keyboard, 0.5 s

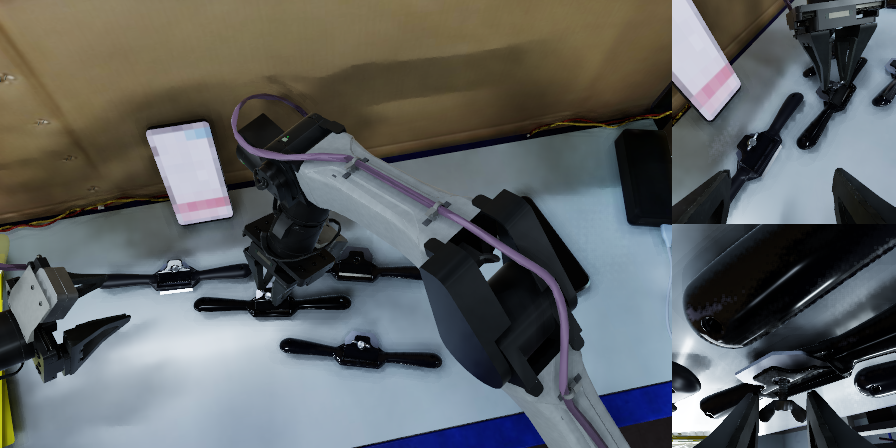R -84 705 228, -33 86 -40, 73 -4 -69, 24. L -264 628 189, 74 44 51, 57 -1 -82, 53. Camera 739, 0 91 42, 100 0 0

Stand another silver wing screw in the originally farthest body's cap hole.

R> d2 w1 x5 L> x1
